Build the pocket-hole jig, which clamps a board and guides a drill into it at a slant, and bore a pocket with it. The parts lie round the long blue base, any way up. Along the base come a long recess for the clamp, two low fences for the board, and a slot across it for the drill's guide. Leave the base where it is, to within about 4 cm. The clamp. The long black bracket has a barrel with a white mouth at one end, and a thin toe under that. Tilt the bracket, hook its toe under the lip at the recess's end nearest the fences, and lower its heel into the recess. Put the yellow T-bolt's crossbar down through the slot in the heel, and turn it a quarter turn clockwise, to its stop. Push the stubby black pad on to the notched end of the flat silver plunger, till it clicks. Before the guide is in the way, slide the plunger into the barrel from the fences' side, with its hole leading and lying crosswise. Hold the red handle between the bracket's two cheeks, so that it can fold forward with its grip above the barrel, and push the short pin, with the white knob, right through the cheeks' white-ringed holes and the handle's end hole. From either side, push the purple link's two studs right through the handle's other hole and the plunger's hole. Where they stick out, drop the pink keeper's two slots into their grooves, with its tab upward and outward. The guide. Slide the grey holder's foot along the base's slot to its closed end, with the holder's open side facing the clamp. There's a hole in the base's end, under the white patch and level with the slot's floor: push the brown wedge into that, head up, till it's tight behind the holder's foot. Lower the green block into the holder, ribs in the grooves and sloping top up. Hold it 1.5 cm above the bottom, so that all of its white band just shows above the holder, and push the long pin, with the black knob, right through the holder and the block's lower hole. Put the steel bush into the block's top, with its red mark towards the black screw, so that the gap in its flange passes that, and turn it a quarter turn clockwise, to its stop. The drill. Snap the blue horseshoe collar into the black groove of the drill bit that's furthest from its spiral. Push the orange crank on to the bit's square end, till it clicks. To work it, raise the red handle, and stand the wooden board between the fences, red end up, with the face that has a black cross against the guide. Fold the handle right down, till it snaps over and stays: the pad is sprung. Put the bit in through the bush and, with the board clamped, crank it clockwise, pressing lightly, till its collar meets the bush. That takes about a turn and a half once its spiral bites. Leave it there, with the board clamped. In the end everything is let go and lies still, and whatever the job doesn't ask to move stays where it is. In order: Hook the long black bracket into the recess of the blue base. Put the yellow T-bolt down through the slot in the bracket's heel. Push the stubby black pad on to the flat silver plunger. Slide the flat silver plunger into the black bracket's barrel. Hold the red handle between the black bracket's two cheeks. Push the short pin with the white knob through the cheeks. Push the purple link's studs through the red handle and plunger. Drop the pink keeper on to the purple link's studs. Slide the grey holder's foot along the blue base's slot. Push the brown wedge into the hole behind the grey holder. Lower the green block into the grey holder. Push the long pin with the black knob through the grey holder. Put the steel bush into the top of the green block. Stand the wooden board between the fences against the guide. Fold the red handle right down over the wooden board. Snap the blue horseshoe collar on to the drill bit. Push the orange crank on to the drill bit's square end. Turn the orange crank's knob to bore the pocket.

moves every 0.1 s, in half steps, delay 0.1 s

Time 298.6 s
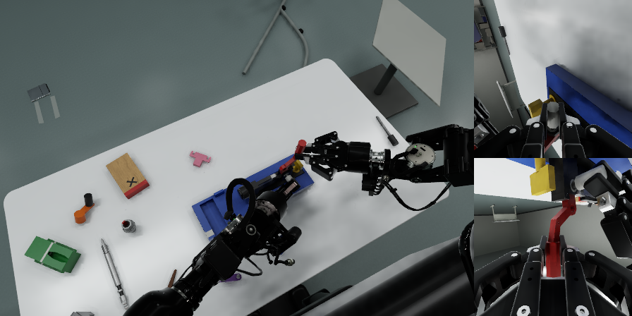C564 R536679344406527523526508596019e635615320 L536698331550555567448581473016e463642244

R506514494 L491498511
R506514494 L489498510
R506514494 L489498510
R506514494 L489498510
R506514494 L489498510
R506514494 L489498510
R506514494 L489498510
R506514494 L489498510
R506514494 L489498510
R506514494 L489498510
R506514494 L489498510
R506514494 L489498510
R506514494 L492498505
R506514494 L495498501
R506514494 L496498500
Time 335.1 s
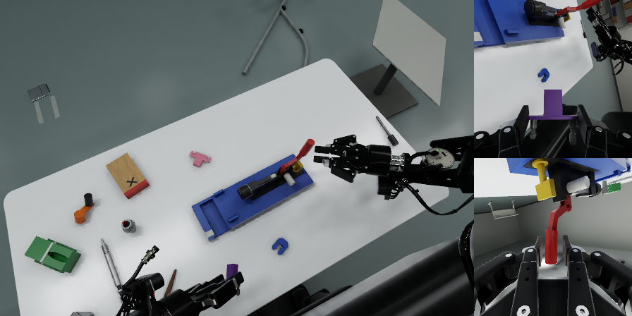C564 R548679343404518521524519595029e644620311 L496679269568557547566425494062e444616182

L485520494508520533490
L486522492508520533490
L485524491507518532490
L483524490507518532490
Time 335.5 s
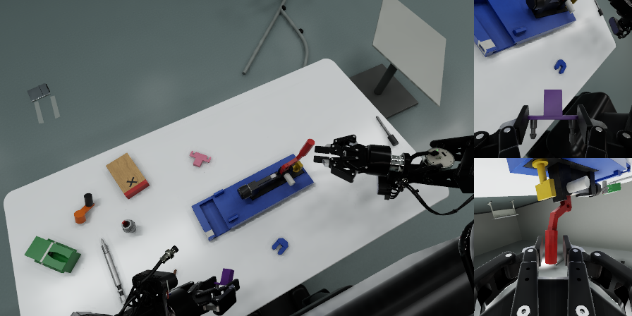C564 R548679343404518521524519595029e644620311 L493685267559570541580444481062e443614184

L483526490508518533490e493484508
L483528490508518533490
L481532489508516533490
L481532489508516533490
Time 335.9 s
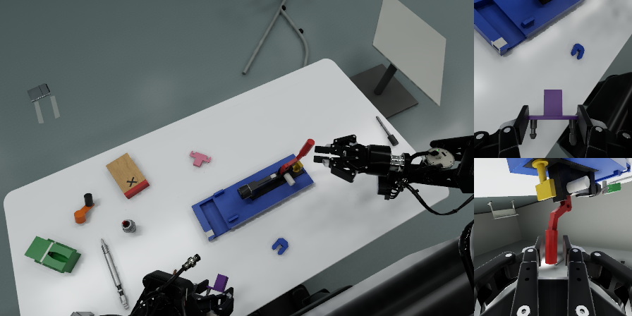C564 R548679343404518521524519595029e644620311 L488691264545580539589467468062e442612185

L481538484507516532490
L481542484507516532490
L485544486507512527490
L490540489506510522490
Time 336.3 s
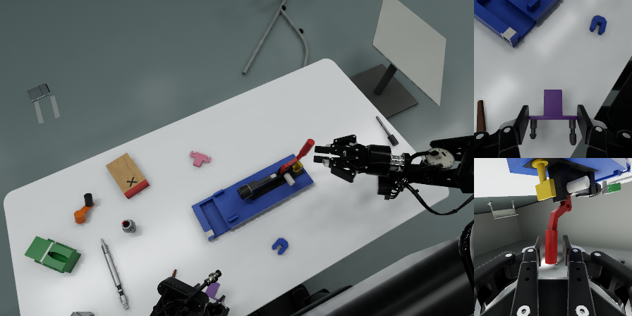C564 R548679343404518521524519595029e644620311 L483700262528587540590490457062e442614184

L492536490504508516490
L492528493503506511490
L499524495e496502511
L501520498e494500515
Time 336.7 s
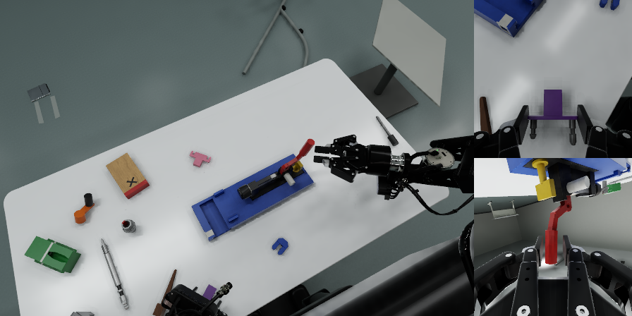C564 R548679343404518521524519595029e644620311 L482706260523589540588499453062e443616185

L496516502
L498510503
L501510503
L501512503
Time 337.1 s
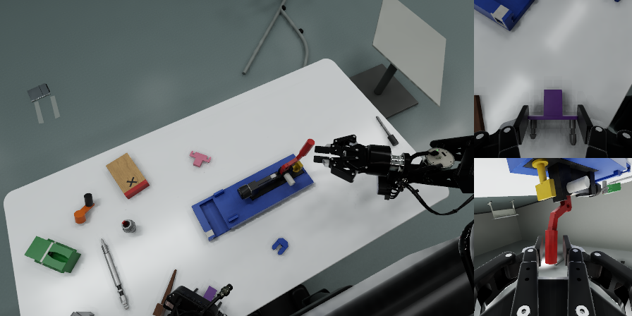C564 R548679343404518521524519595029e644620311 L481709260522589540588499453062e442617187

L502514501e493500517
L502510501e492496518
L495504504
L498500503
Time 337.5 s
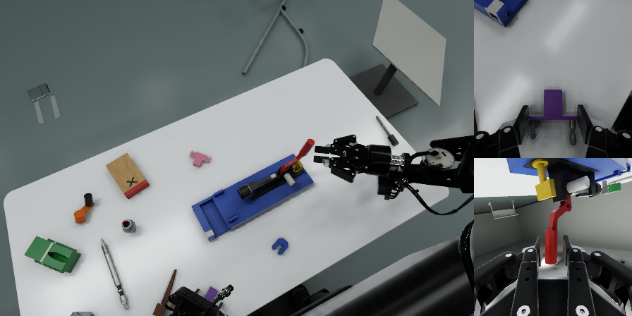C564 R548679343404518521524519595029e644620311 L481711260523589540588499453062e442617188

hold
hold
hold
L500500500500500500515
L500500500500500500515
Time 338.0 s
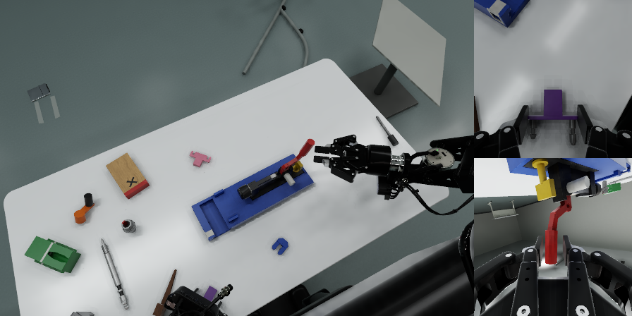C564 R548679343404518521524519595029e644620311 L481711260523589541588499453062e442617188

L500500500499500502513
hold
hold
hold
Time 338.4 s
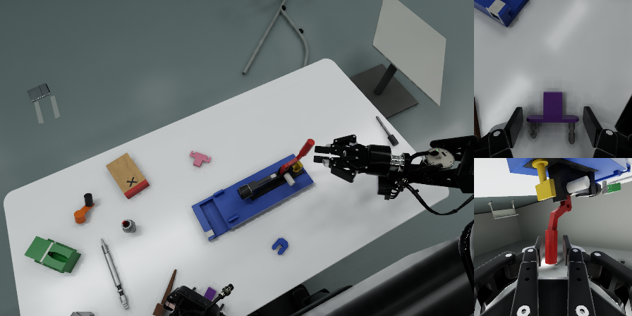C564 R548679343404518521524519595029e644620311 L481711260522589540588500453075e441616188

hold
L495480492
L491460483499500502500
L493468491484500511469
L500484504469500517469
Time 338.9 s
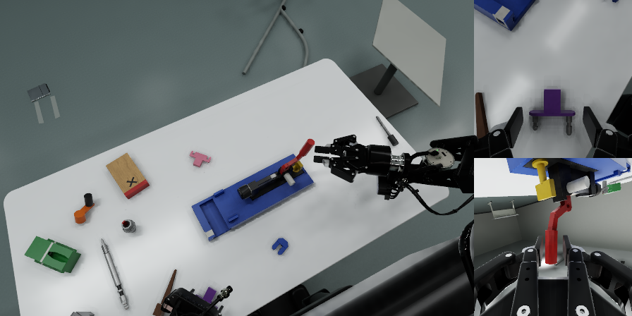C564 R548679343404518521524519595029e644620311 L480707257518592534589499454066e440615191

L512482526472502516479
L511482528474504517495e474510622
L512482526471504518500e469464663
L493482531469504526500e482440683
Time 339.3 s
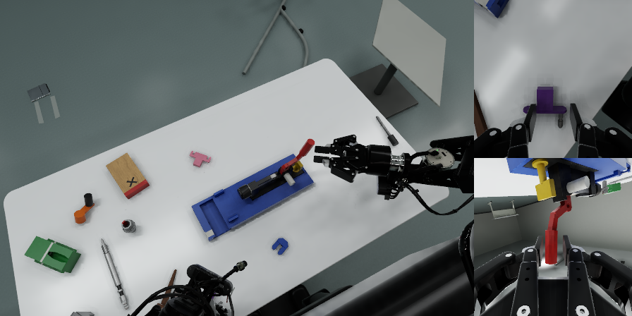C564 R548679343404518521524519595029e644620311 L484705258511598513589496455045e439617208

L491480532465506528500e509396717
L488478532464508530500e544372724
L479476536463506534500e574378704
L477474542465506535500e594406667
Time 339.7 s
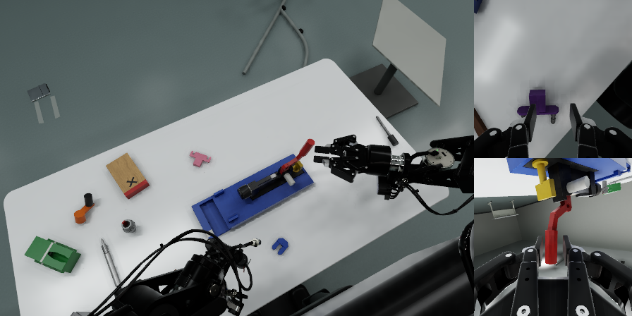C564 R548679343404518521524519595029e644620311 L485703259499599485589494455045e443605239

L488478544472508528500
L504486525469506521500
L501492517483504513500e565476555
L496496514499504506500
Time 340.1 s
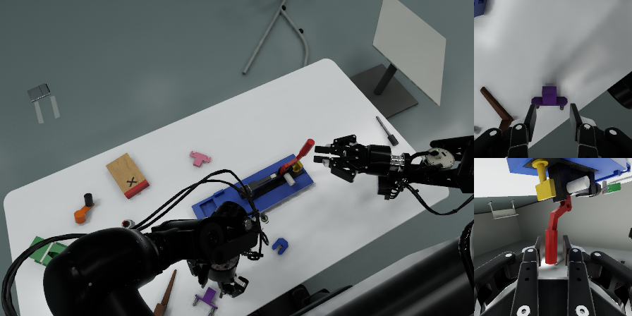C564 R548679343404518521524519595029e644620311 L484699265483593468588499453045e457595260

hold
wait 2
L495510492513500494500
L492520486524500486500
L494526475521498484500
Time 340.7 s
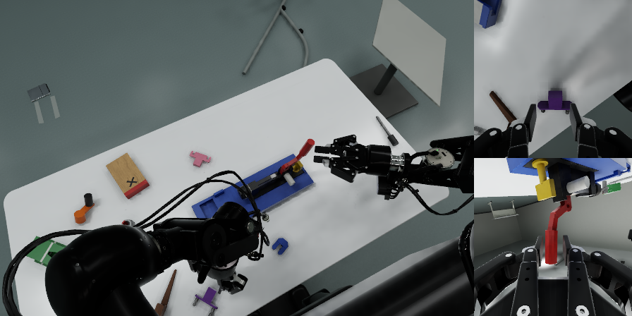C564 R548679343404518521524519595029e644620311 L483701265486596478587501451045e456594259

L495526476517498487500e470494468
L499518483511498493500e495480492
L493512491
L498514499
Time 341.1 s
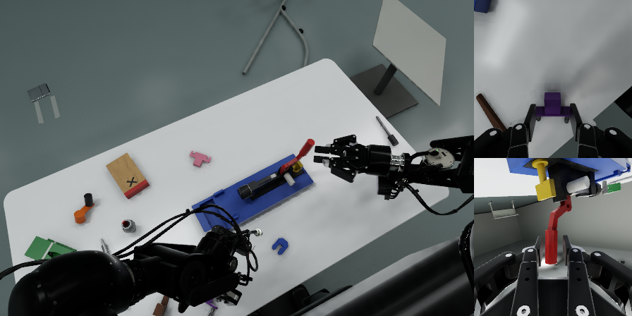C564 R548679343404518521524519595029e644620311 L482705262492599486588500452045e451594254

L500516496
L500516496e521490519
L499516497e523488523
L495512501
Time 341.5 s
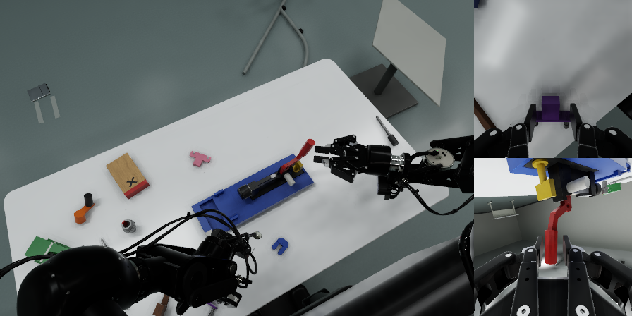C564 R548679343404518521524519595029e644620311 L482709261492599485588500453045e453594256

L497510501
L501506498
Le508496507
Le506494506
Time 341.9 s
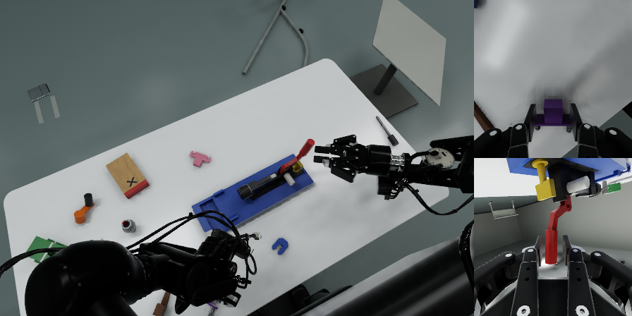C564 R548679343404518521524519595029e644620311 L482710261492599486588500453045e454594257

hold
hold
hold
hold
L500502500498500499460
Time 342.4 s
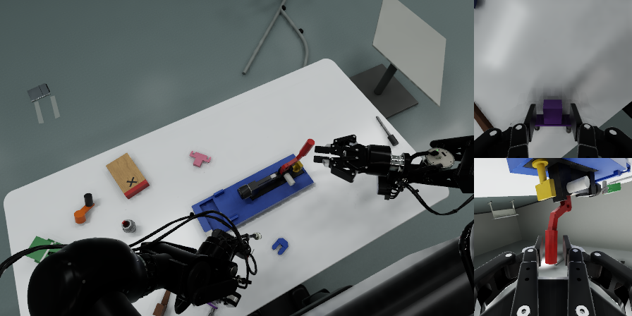C564 R548679343404518521524519595029e644620311 L482710262492599486588500452045e455593258

L498500499500500500460
L498500499500500500469
L501500498500500500479
L500500500500500500479
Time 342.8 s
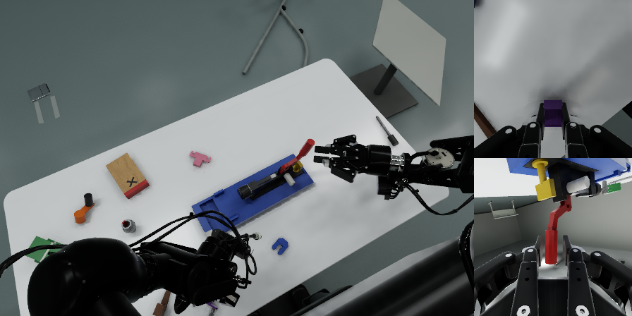C564 R548679343404518521524519595029e644620311 L482710261492599486588500452022e455593257

L500500500500500500479
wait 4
L500486500
L500470500
L498462503
L499462506
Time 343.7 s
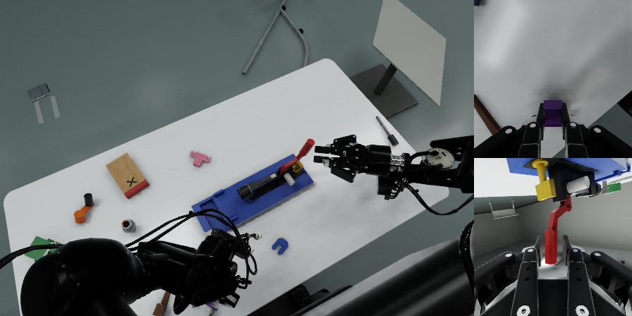C564 R548679343404518521524519595029e644620311 L482706261492599485588500452022e455590257

L500476504e507470500
L501490503e510482503
hold
hold
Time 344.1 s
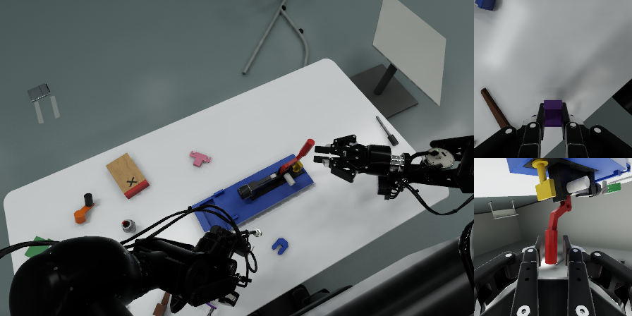C564 R548679343404518521524519595029e645619311 L482703261492599486588500452022e455586256

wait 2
R521484515506502490500 L508490507503486499490
R542468527509502480500 L514480515507474500490
R539466528510504483500 L510482518507480500490
R532472535512504479500 L510488518507476500490e518476508
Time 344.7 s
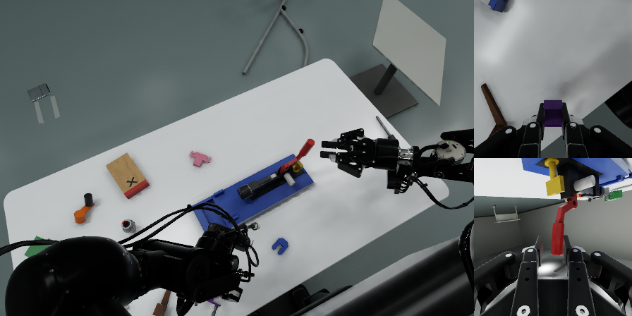C564 R553675346406526523527512595029e648612310 L484700263494599487593501464022e456583256

R534474545516504472500 L514492520509466501490e527474514
R534470557520506470500 L514492524509466501490
R530472555518506469500 L517494522507466500490
R527472556518504469500 L519496523508464498490e522486513
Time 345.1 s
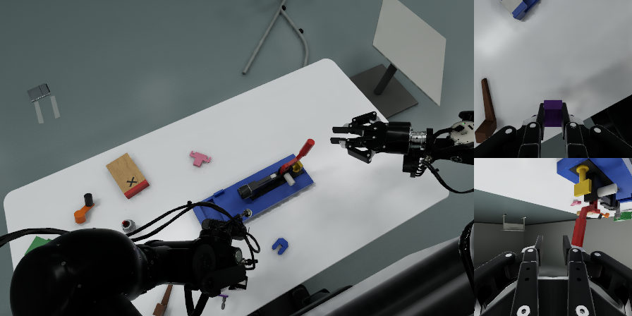C564 R560672355415543530531495595029e651602309 L487699267498600492599502489022e459580258

R527472556520504470500 L518498525508464498490e529482515
R526474557520506470500 L512498523509466501490
R525476556518506469500 L515498523508464498490
R522476557518504469500 L518498520507464497490
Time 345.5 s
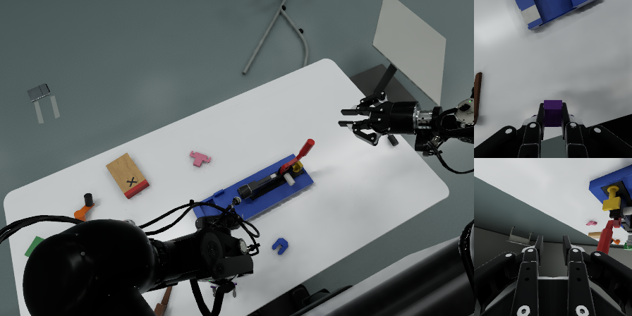C564 R566669366428558539531476592029e651597308 L491698272501600498599500516022e463578260

R522476557520504470500 L518498520505464496490e522490511
R522478557520506470500 L517500522506464494490e525488513
R520480556517506471500 L511498525508464498490
R517478557517504471500 L515498523507464497490
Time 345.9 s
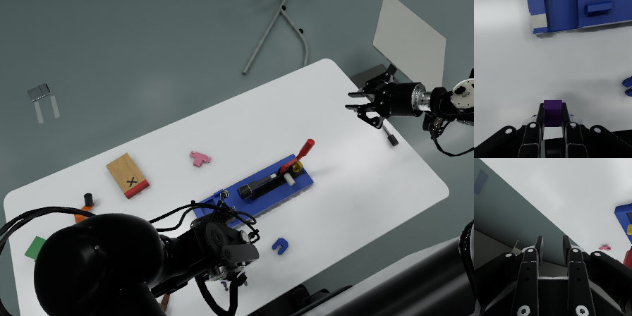C564 R571666377445567549527458587029e649595310 L494698276504600503590495543022e464578261

R517480557518504469500 L519498518504464493490
R516480556517504471500 L517500519504464493490
R515484553517504471500 L517500519504464493490e504504505
R507490532510504483500 L518500520505462491490e504504505
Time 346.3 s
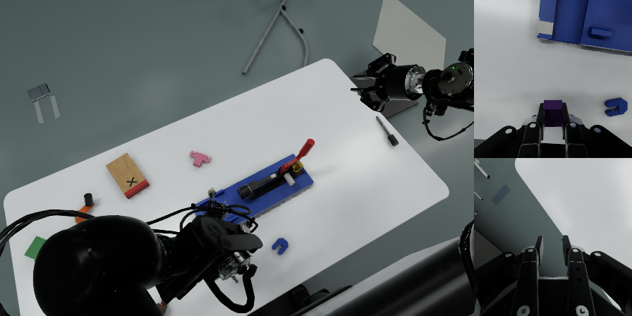C564 R576663389462571560518442580029e646595313 L498698280508599507575490565022e463580261

R498496508 L515498523504464493490
L517498522505464491490
L518500520503464490490
L519500516502464489490
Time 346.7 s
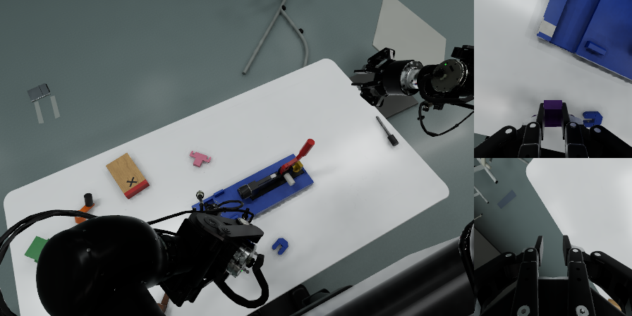C564 R576662390464571560517441579029e644595315 L501697284510599512555484582022e462582261

L517500519503462490490
L517500519503462490490
L518500517502464489490
L518500517503464488490
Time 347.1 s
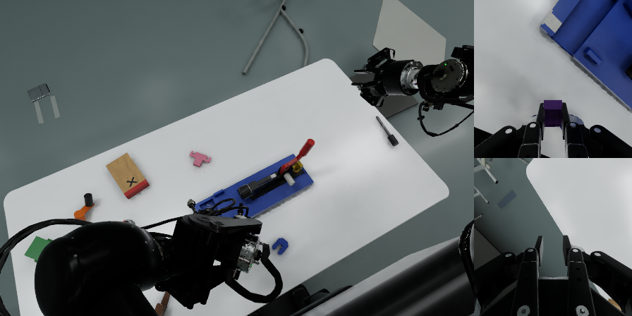C564 R576662390464571561517441579029e644595315 L505697288513598517529479593022e459586260

L517500519503464488490
L516500516501464487490
L518500517501464487490e497514501
Re496488502 L516500516499464486490e502508504
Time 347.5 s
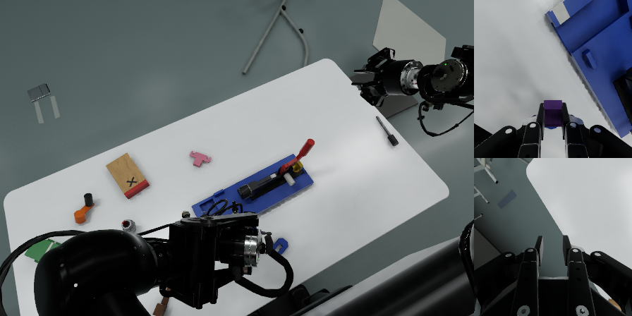C564 R576662390464571561517441579029e644595315 L508697292517596523501477597022e457591259

Re496486502 L517498519500466488490
L516498521501464487490
L518500517500464484490
L516500516499464486490e502508504
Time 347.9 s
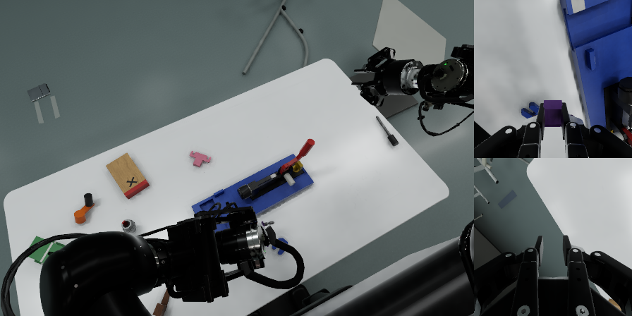C564 R576662390464571561517441579029e644594315 L512696296519594527474478594022e457594259

L516500516499464486490e511500509
L516496521501468487490
L517496519500466484490
L520498517499466483490
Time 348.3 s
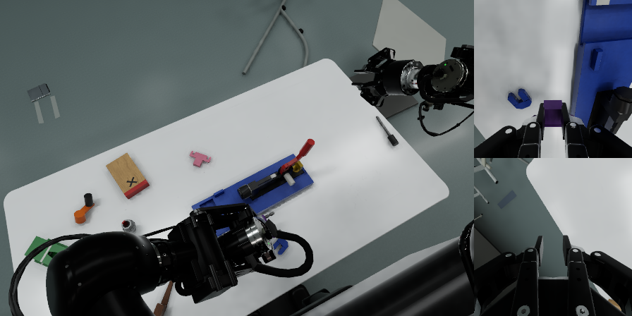C564 R576662390464571561517441579029e644594315 L515696299522592532449482584022e457597260

L518500517499466483490e506506506
L518500517500466481490e509500508
L515498518499468483490
L517498519497466482490
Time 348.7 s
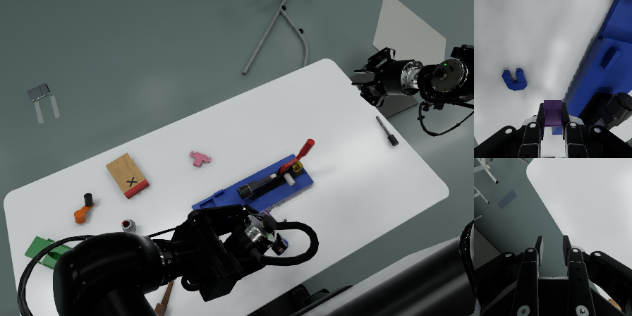C564 R576662390464571561517441579029e644593315 L518695302525590537428492569022e457600260

Re495488501 L519498518497466482490
Re495488501 L520498517498468480490
L520498517498468480490
L518498517496466479490e503514502
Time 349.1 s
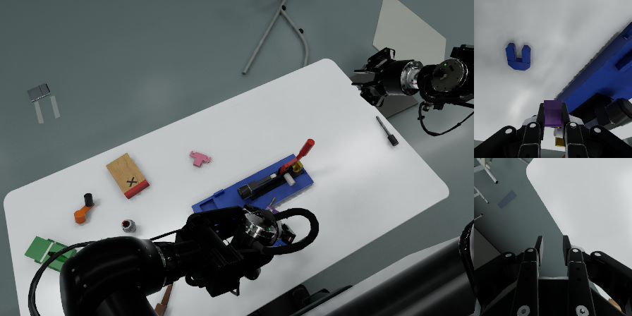C564 R575662390464571561517441579029e643592315 L522695306527587541413504549022e457604260

L518498517496468479490e507508504
L515498518497468482490
L517498519496468479490
L520498517494468478490
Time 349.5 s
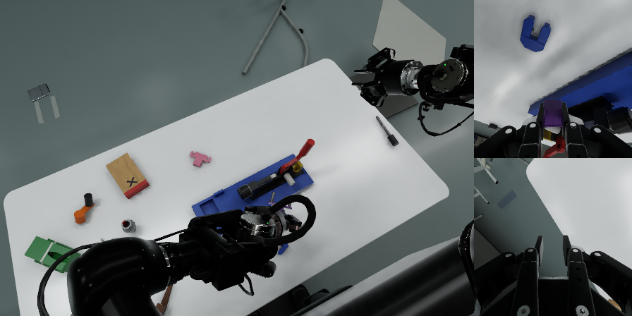C564 R576662390464571561517441579029e643592315 L525694310530584545406518528022e457607260

L518498517494468478490e509506505
L519498518495470476490e509504508
L515496523496470479490
L516496521494468478490
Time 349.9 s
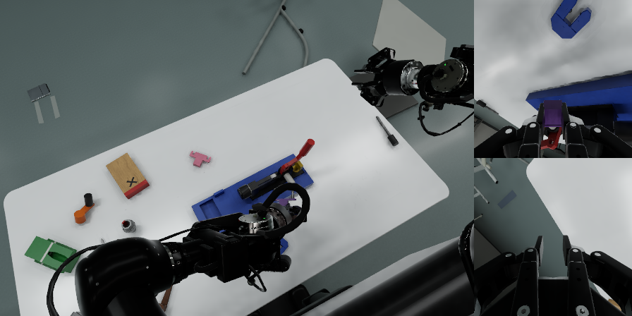C564 R576662390464571561517441579029e643592315 L529693314532581549406534505022e458610260

L518498517495470476490
Re495490501 L517500519495470476490
Re495488501 L517500519494470475490
L516500521494470475490
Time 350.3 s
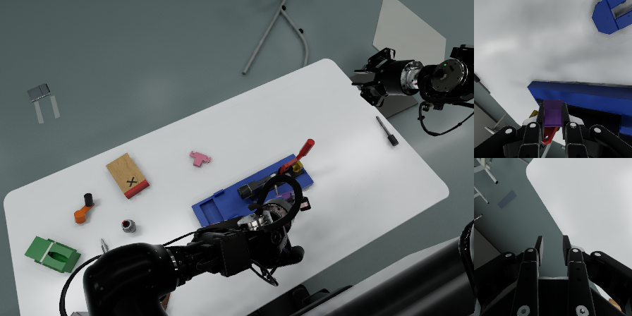C564 R576662390464571561517441579029e643591315 L532693317534577553414549484022e459616259

L514502520493474477490
L509502512495484485490
L505504512497488489490
L504506514499488490490e504532486
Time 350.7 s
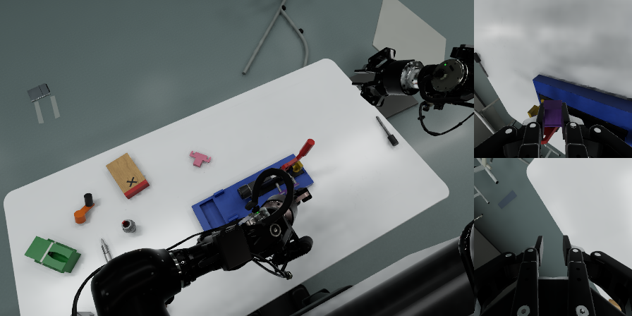C564 R576662390464571561517441579029e643591315 L534693320536575555424558471022e460621257

L502506515497488489490e505536484
L503508511495488488490
L502508513496488491490
L502506508499492495490
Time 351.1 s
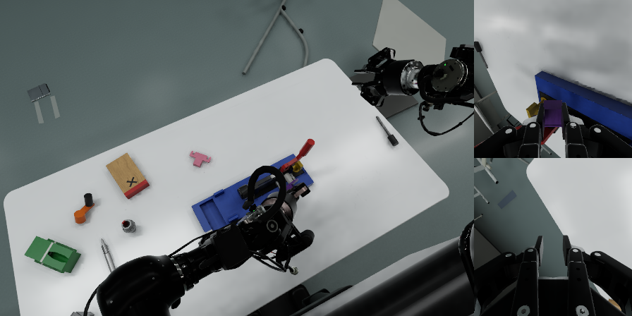C564 R576662390464571561517441579029e643590315 L534694323536574557431562464022e460626256

L501502505
Le500512493
Le500512493
hold
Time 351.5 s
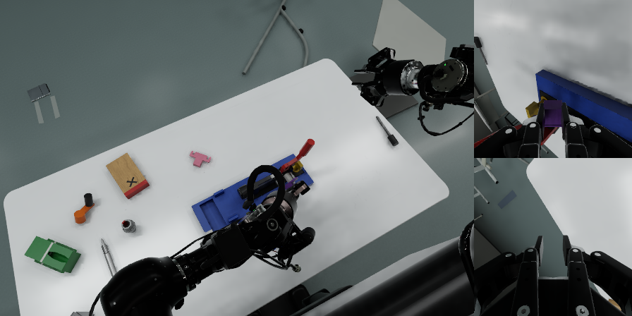C564 R576662390464571561517441579029e643590315 L535695324536573557432563463022e461628255

hold
hold
hold
hold
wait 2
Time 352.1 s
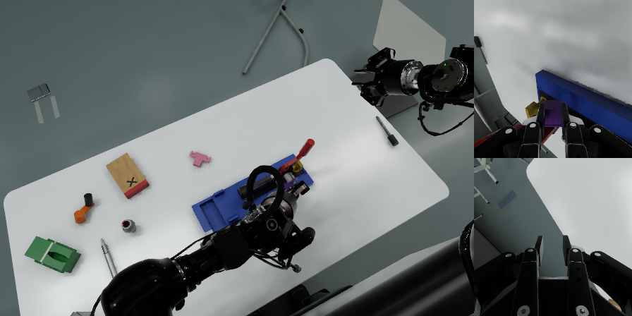C564 R576662390464571561517441579029e643590315 L535695324536573557432563463022e461628255

L496500502
L491502507
L493500508
L493500508
L496500507
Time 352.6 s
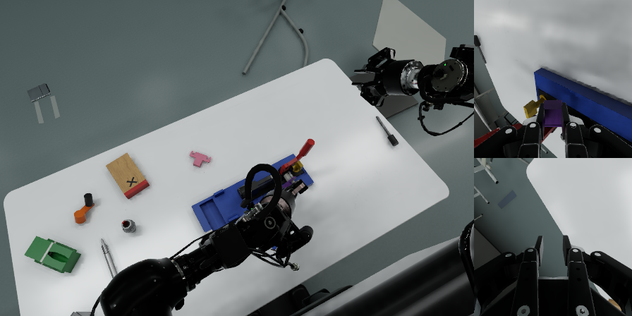C564 R576662390464571561517441579029e643590315 L534695325536573557432563463022e461628255

L496498507
L496498507e501510494
L496498507e501510494
L498502503
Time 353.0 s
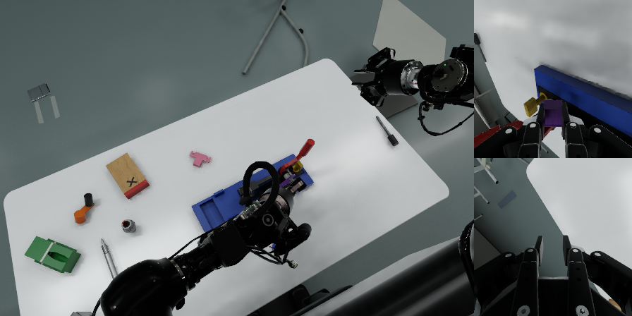C564 R576662390464571561517441579029e643590315 L533695326537573558432563463022e461629254

hold
hold
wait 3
L496500502
L495500504
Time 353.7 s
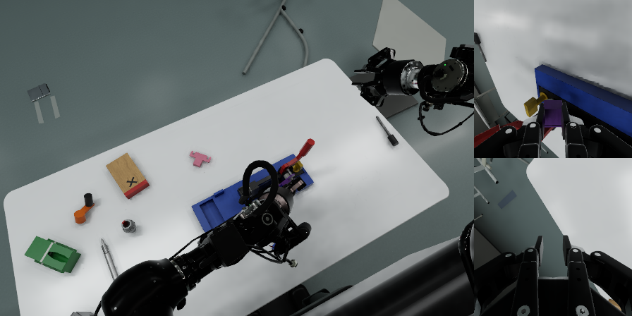C564 R576662390464571561517441579029e643590315 L533695327537573557432563463022e461629254

L494500506
L493500508
L493500508
L492500509
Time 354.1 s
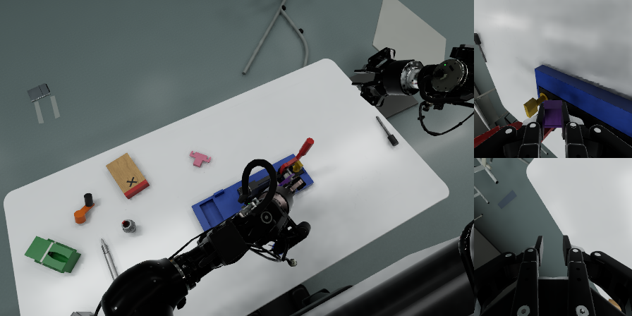C564 R576662390464571561517441579029e643590315 L533695327537573557432563463022e461629254

L493500508
hold
hold
hold
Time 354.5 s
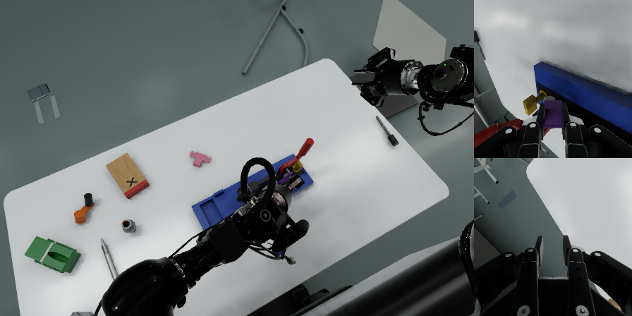C564 R576662390464571561517441579029e643590315 L532695328537573557432563463022e461629255

L497498505
L495498509
L493500512
L492500514
L489498514
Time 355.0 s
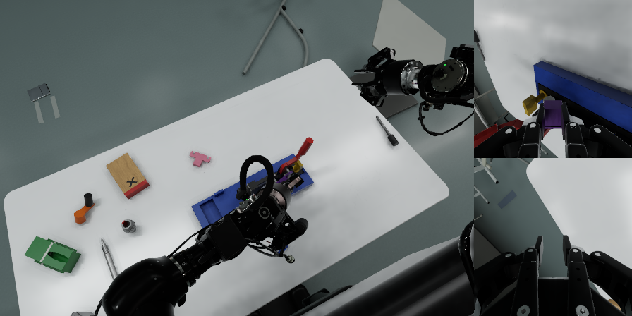C564 R576662390464571561517441579029e643590315 L532695329538574556432563463022e462629255

L487498518
L486498520e502510497
L483496520e503510495
L487498513
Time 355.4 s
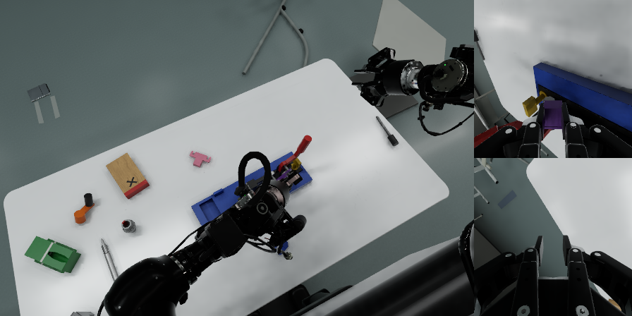C564 R576662390464571561517441579029e643590315 L531695331538574556432563463022e462630255

L490498508
L490498508
L492498509
L492498509
L491498507
